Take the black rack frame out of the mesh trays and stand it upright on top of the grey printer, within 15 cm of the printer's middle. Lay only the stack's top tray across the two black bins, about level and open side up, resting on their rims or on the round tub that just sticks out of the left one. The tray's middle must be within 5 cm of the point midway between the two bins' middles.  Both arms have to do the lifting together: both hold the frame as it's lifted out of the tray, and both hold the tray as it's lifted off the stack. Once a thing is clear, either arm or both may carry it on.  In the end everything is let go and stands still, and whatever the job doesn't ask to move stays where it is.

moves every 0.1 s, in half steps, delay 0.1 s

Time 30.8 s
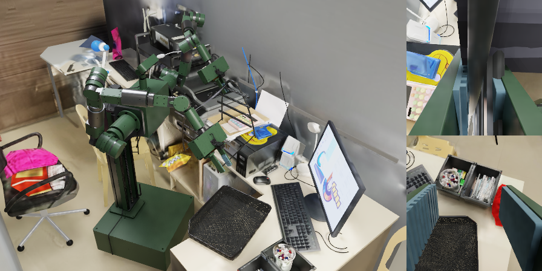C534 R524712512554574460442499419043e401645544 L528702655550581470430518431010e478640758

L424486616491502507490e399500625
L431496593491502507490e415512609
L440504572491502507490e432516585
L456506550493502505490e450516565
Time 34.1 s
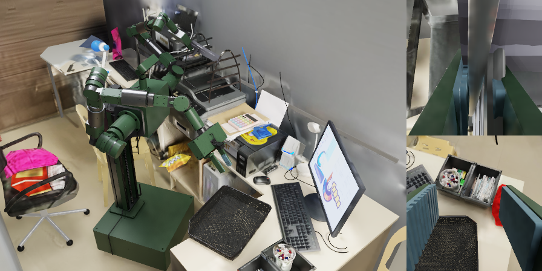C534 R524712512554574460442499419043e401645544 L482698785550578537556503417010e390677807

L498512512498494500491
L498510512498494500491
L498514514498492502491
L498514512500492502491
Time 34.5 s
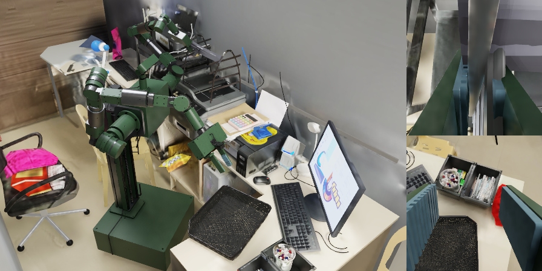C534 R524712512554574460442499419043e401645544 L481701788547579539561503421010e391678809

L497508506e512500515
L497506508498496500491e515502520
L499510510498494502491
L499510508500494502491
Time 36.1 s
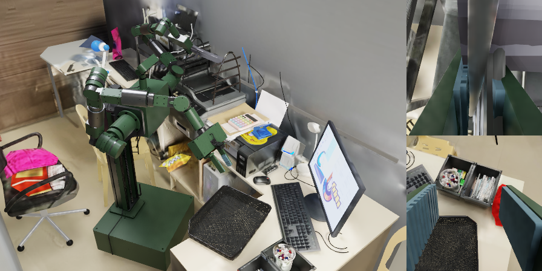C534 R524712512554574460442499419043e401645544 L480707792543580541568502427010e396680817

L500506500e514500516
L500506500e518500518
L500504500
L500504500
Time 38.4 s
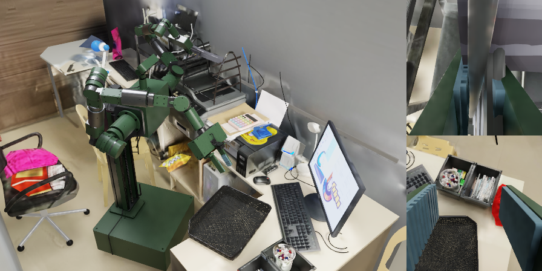C534 R524712512554574460442499419043e401645544 L481708792544579542568500427016e400680822

L498502500502502502525
L500502500502502502505
hold
hold
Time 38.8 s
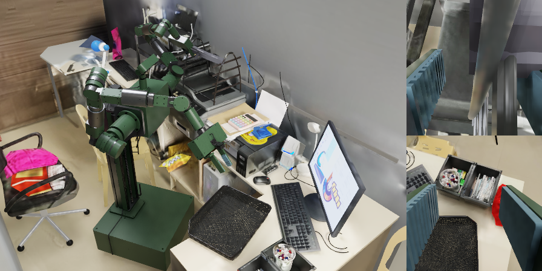C534 R524712512554574460442499419043e401645544 L481709792544579542569500427046e400680821

hold
L493492495
L489482489
L493488493
L491488495
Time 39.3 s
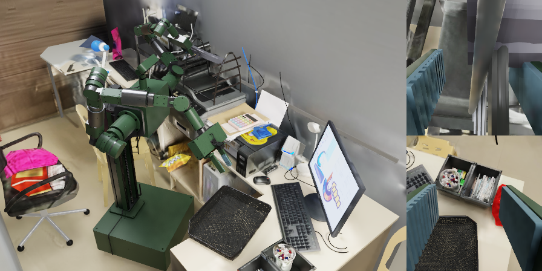C534 R524712512554574460442499419043e401645544 L480707791544579542568500427046e399680820

L489480491e508490497
L493488493e512492502
L493488493
L489480491
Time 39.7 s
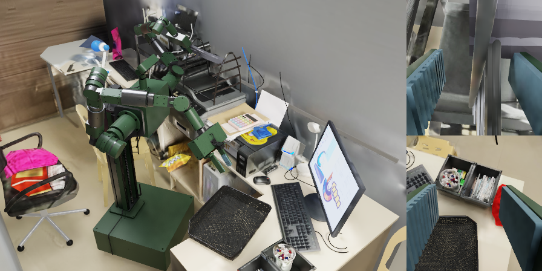C534 R524712512554574460442499419043e401645544 L478704790544579542568501427046e399678819

L493488495
L493488493
L489482489
L493488495
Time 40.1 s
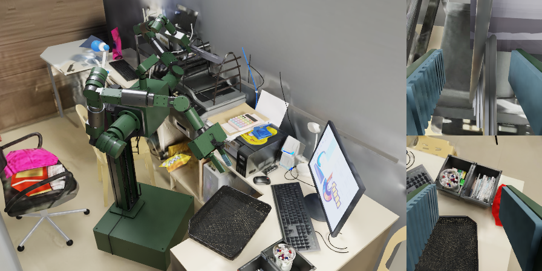C534 R524712512554574460442499419043e401645544 L476700788544579542568501427046e399677817

L493488495
L489480489
L493488493
L493488495
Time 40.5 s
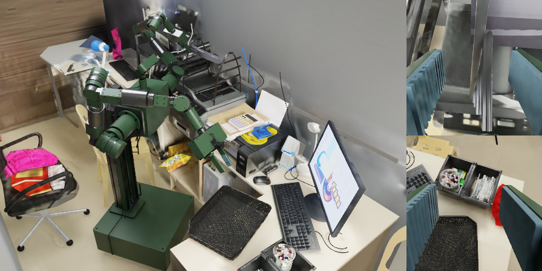C534 R524712512554574460442499419043e401645544 L474697786544579542568500427046e397676814

L489482491
L491488493e483496478
L498496498e486500484
hold
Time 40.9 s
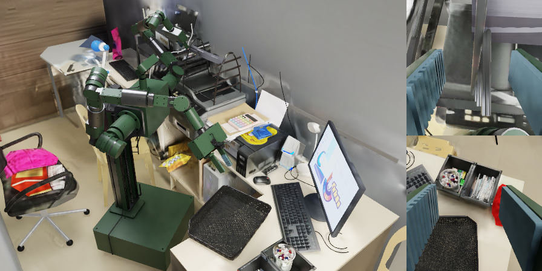C534 R524712512554574460442499419043e402645544 L473694785544579542568502427046e396675812

hold
hold
R503514506500496504500e507504495
R509552525498486516500e528512482
R514602549496472531500e556526465
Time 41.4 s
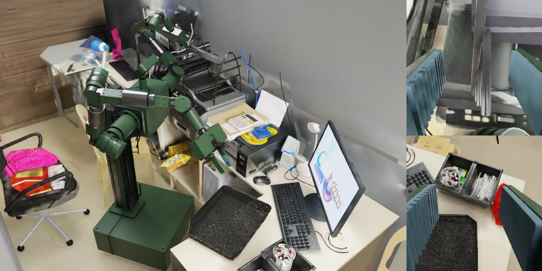C534 R524714513553576462444497417043e404647543 L473694785544580542568502427046e396675811

R513642571497458541500e576544450
R503668586498448549500e591562440
R490682598498440553500e603580435
R477682606500432550500e603598433
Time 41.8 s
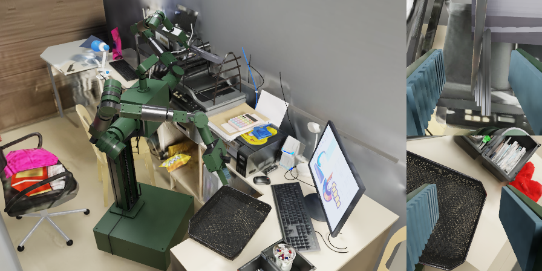C534 R526746530537590475480482404043e420658532 L473694785544580542568502427046e396675811

R465674605504428548500e597614434
R454658598507428543500e589628437
R449640591511430537500e573636443
R447620579512434531500e559634452
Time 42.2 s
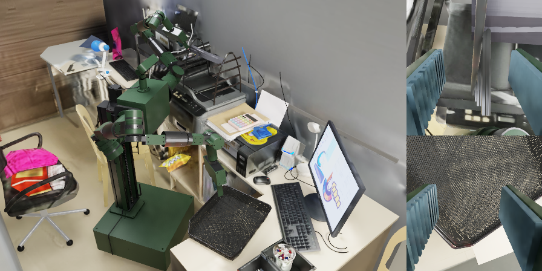C534 R517781552513599492540487409043e440682519 L473694785544580542568502427046e396675811

R449600563513442525500e543628460
R458578548512452519500e528616468
R464562535510462515500e517598478
R473544524509472509500e510572485
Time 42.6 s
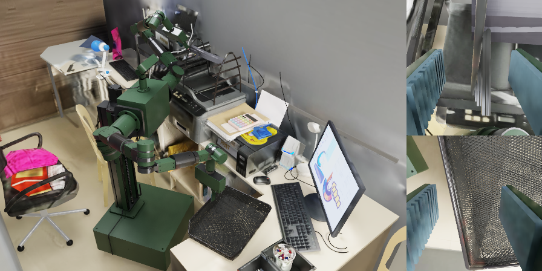C534 R507801565497600502575504434043e448707511 L473694785544580542568502427046e396675811

R483524512505484505500e503540490
R494508503e502514498
hold
hold
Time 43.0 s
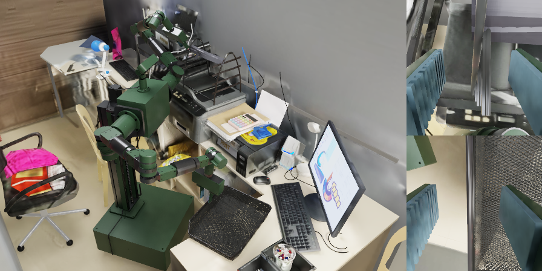C534 R504805567493600504581508442043e450716509 L473694785544580542568502427046e396674811

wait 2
L502500498502500504500e503492494
L505496489511500509500e511470476
L511490476524502515500e522444453
L518486464535506524500e538422429
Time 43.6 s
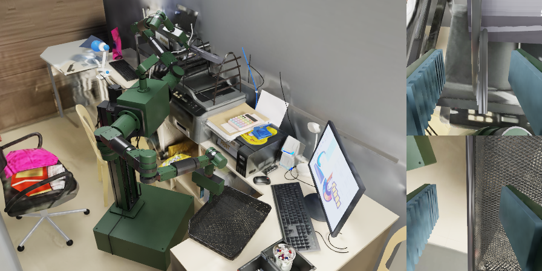C534 R504805567493600504581508442043e450716509 L474694783541578547567509427046e398670807

L526488452544508531500e555408407
L533492439551510536500e573402388
L540498429558514543500e593404372
L547508422560518549500e610416359
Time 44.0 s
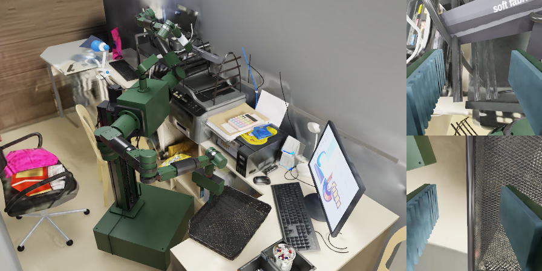C534 R504805567493600504581508442043e450716509 L479691772527566570554549432046e410652786

L548520417559522551500e621434354
L546532418559524553500e627454355
L542544420555524556500e627476357
L535552425549524552500e618496366
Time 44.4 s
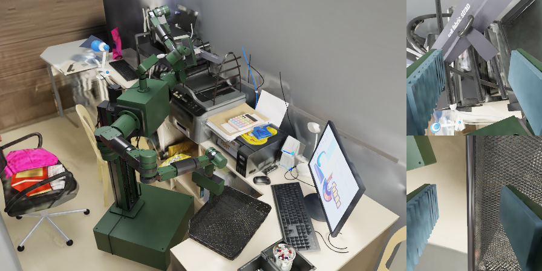C534 R504805567493600504581508442043e450716509 L489696755521539590516589458046e435639756

L526552436544522547500e605510384
L520548447537518540500e587518405
L513538462526514531500e564518432
L505522479514508518500e536512463
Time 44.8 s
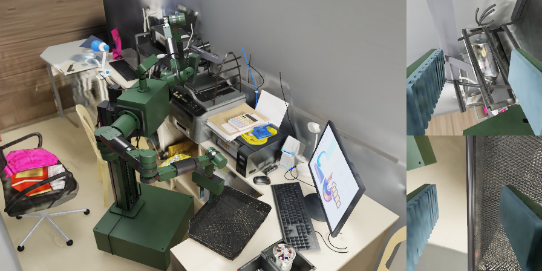C534 R504805567493600504581508442043e450716509 L494706742525518595481597486046e455640734

L501508492505504505500e512504486
hold
hold
hold
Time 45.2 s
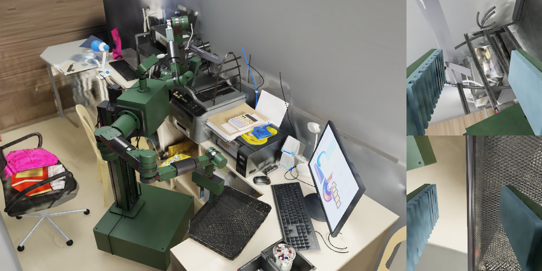C534 R504805567493600504581508442043e450716509 L495708740527516595475597491046e460641729

hold
L509506493498502500500e508502497
L533524470492508499500e527506487
L561550436482516500500e549514472
L584576401472524499500e570524461
L601598369464528498500e587536451
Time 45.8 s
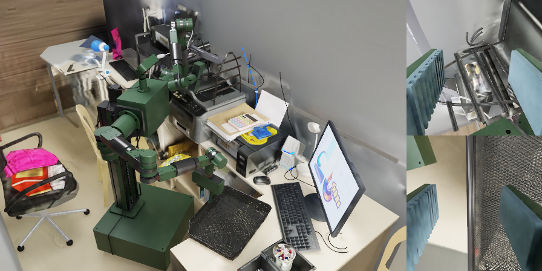C534 R504805567493600504581508442043e450716509 L504716730535525590475595483046e467644725

L609618339456532501500e600550441
L612636311448532504500e607566438
L604648286444530505500e610584432
L590652271440530505500e608600432
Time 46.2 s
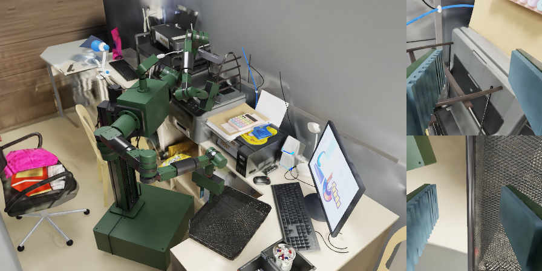C534 R504805567493600504581508442043e450716509 L528742692554554564468584456046e488656713

L576654265439526510500e601612437
L559648265439522512500e589624439
L545636277439518510500e576628446
L531622295443516511500e563630452
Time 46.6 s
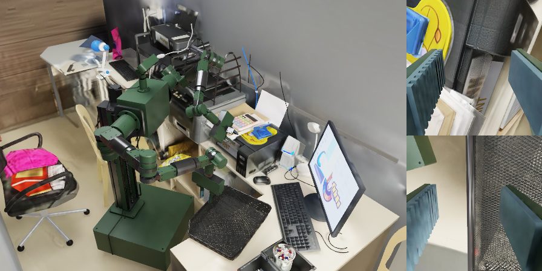C534 R504805567493600504581508442043e450716509 L544773641559578521453554430046e508680699

L521606316449514510500e547626458
L515594343455508510500e532620464
L507580374463506509500e521606471
L502564403471506508500e512586480
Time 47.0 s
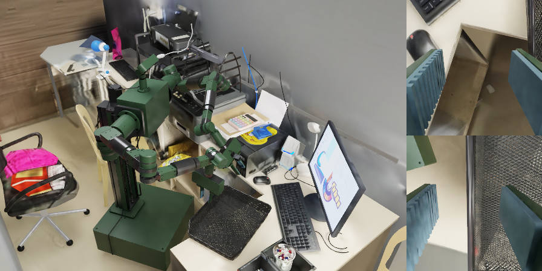C534 R504805567493600504581508442043e450716509 L550794602554583485445521419046e518705691

L500544434480504504500e506564485
L500524464490502503500e503538492
L499512488e500514496
hold
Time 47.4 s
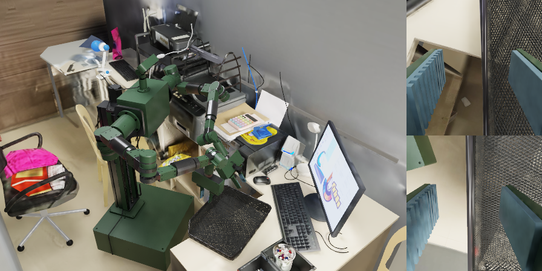C534 R504805567493600504581508442043e450716509 L550802590551582473442509419046e519717688

hold
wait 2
R498512496 L494504501
R497522490 L488508501
R499514492 L492506501
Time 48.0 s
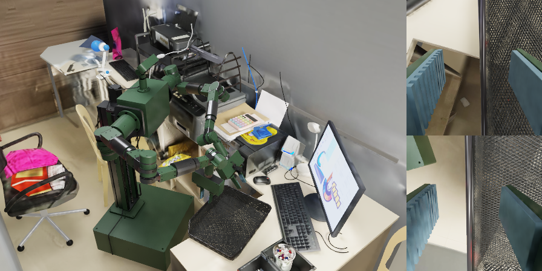C534 R504807567493600504581508442043e450716509 L550803590551582473442509419046e519717688

R498516496 L494508501
R498524496 L490512499498498500500e506524501
R498516496 L492508501e508526503
R498516498 L494512501
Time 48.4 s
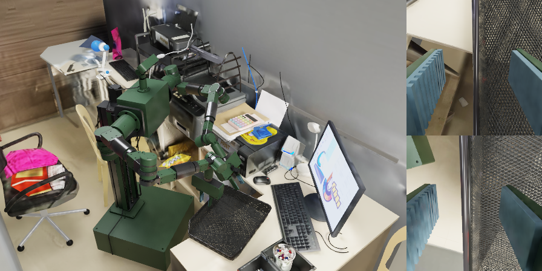C534 R504811566493600504581508442043e449718508 L547805589551582473442508419046e520719688

R498524500 L494514501
R498518500 L494510501
R498518500 L500510498
R498522500 L503512496e504530500
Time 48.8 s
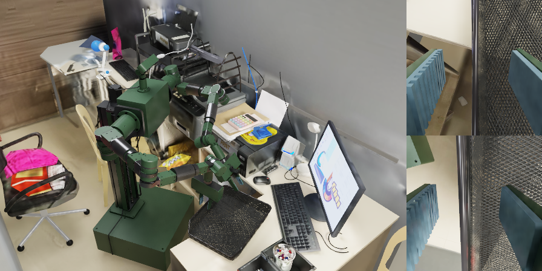C534 R503814565493600504581508442043e449720508 L547807590551582473443508418046e520721688

R498522500 L502514498e504532500
R500514502 L500512500
R500508500500498500486 L504510498
R500506500500500500486 L507512495
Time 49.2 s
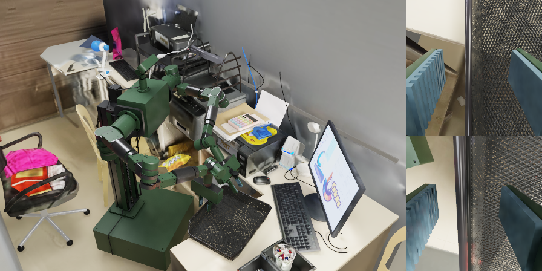C534 R503818565493600504582508443038e450722508 L546810589550582473442508419046e521726688

R498508500 L508514497
R498506500 L506512497e502528500
R500504500 L506510497e502530500
L504510498
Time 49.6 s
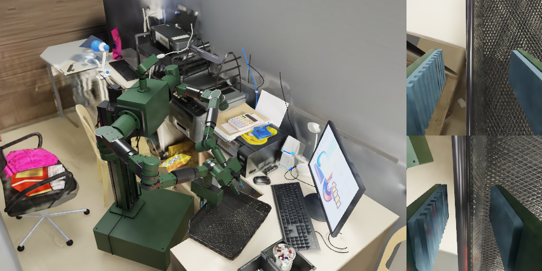C534 R503820565493600504582508443029e450723508 L548812588551582472442508419046e521729688

R500502500500500500470 L504506498
R500502500500500500470 L504508498
R500502502502500500487 L504508500
R500502500500500500487 L504506498
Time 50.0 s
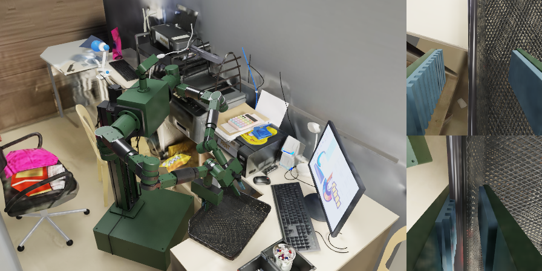C534 R503820565493600504582508443013e450723508 L549814588551582473443508418046e521732688

R500502500500500500487 L504506498e500522500
L502506500e500524500
L502508500
L504506498
